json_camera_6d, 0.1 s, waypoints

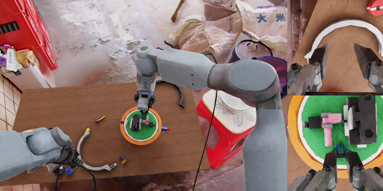R 2 86 897, -4 72 69, -99 -10 5, 13. L -264 264 801, 5 42 91, -57 -73 37, 39. Camera 1381, 0 -50 -87
{"right": {"position": [0.002, 0.086, 0.897], "rotation": [-0.101, 0.685, -0.722, -0.994, -0.098, 0.046], "gripper": 0.013}, "left": {"position": [-0.264, 0.264, 0.801], "rotation": [-0.821, 0.535, -0.198, -0.568, -0.733, 0.373], "gripper": 0.039}}

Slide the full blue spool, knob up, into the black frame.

{"right": {"position": [0.002, 0.085, 0.897], "rotation": [-0.106, 0.683, -0.723, -0.994, -0.097, 0.053], "gripper": 0.000}, "left": {"position": [-0.286, 0.273, 0.797], "rotation": [-0.837, 0.514, -0.186, -0.543, -0.744, 0.389], "gripper": 0.040}}
